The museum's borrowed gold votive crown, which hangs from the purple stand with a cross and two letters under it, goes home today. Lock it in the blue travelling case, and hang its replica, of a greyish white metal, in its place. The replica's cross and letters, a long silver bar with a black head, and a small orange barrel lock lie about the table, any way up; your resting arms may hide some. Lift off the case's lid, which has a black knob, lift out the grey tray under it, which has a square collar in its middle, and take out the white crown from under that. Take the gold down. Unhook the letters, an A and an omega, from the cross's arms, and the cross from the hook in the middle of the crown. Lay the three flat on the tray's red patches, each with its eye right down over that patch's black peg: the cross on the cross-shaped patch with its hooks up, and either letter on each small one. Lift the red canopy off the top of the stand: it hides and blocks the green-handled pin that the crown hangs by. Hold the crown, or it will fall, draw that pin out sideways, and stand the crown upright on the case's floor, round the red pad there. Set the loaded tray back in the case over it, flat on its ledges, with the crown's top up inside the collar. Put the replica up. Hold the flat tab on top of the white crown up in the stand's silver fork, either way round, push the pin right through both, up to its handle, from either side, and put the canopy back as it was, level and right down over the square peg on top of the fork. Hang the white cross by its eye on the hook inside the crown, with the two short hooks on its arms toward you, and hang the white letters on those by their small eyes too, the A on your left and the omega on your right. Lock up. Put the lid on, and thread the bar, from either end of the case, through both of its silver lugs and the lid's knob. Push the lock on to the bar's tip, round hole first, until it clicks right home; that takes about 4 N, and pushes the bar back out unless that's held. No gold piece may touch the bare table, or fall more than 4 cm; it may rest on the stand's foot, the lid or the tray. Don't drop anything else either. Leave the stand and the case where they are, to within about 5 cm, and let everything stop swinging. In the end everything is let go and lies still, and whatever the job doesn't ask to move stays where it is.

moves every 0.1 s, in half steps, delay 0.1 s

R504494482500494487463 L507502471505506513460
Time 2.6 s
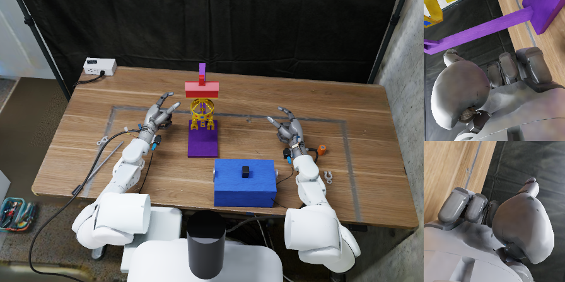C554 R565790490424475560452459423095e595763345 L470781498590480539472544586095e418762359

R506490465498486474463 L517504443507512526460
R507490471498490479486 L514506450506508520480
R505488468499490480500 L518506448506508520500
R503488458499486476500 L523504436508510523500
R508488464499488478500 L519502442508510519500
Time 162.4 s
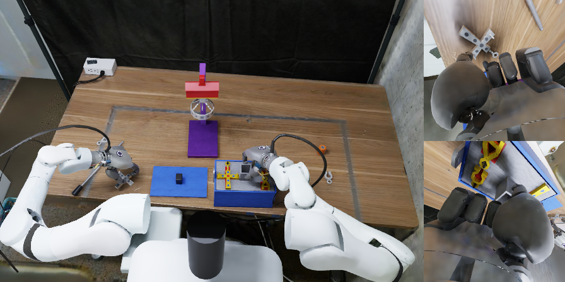C554 R535787423465594501497500400037e620744329 L424816432500600500565500576031e386732340

R501516497
R501518497
R499516498
R499516498
R499516498
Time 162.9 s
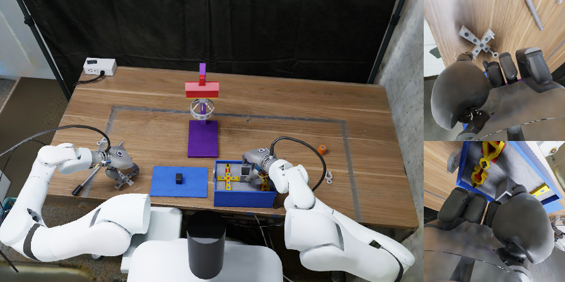C554 R535791423465594501497500400037e619745328 L424816432500600500565500576031e386732340

R499516498
R499516498
R499516498
R499516498
R499516498
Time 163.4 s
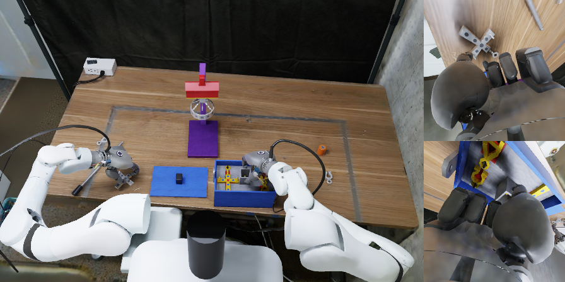C554 R535794423465594501497500400037e619745327 L424816432500600500565500576031e386732340

R499516498
R499516498
R499516498
R499516498
R499516498
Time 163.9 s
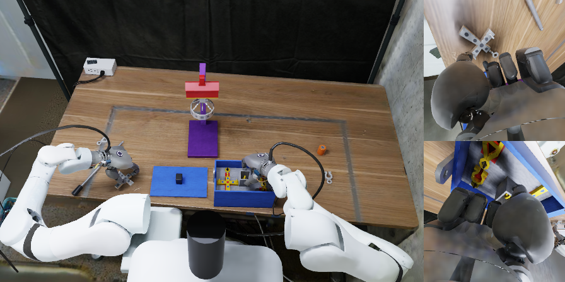C554 R535798423465594501497500400037e619746326 L424816432500600500565500576031e386732340

R499512498
R499506498
hold
hold
R499500498502500499520
R499500498502500499520
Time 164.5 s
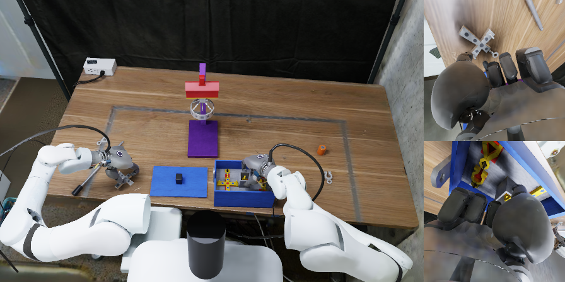C554 R535800423465594501497500400037e618746326 L424816432500600500565500576031e386732340

R500500500500500500518
hold
hold
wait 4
R509478500 L500506500498498501500
R515460499 L500510500
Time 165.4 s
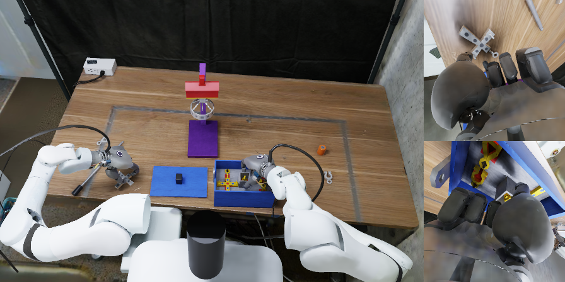C554 R536799423465594501497500400052e619746326 L424816432500600500565500576031e386732340

R518454500 L499510498500498500500
R511474499 L500506500
R509480500 L500506500
R508480498 L498506501500498500500
R509478500 L498506501
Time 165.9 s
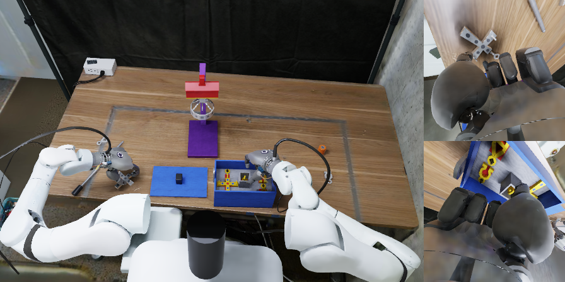C554 R538791423465594502497501400052e621742326 L424817431500600500564500577031e386733339

R508482498 L498504501
R507486496 L497506499
R505486497 L498504501
R505488497 L498504501500496500500
R506486499 L498504501
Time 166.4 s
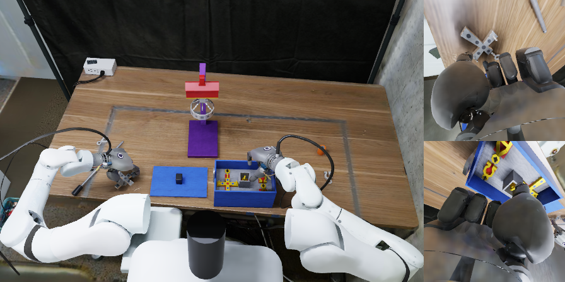C554 R540787423465594502497501400052e623740326 L424818431500600500563500577031e386733339

R505492497
hold
hold
hold
hold
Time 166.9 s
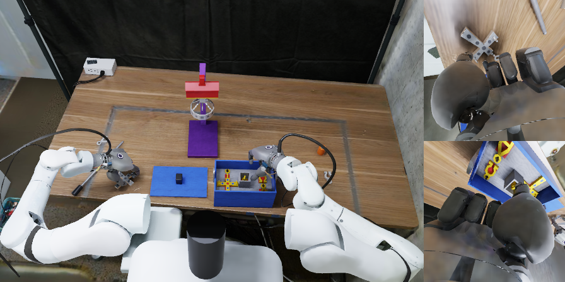C554 R541785423465594502497501400052e623739326 L424819431500600500562500578031e387734338

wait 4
L500506500
L500512500
L502514499
L500514500
L500512500
L500510500
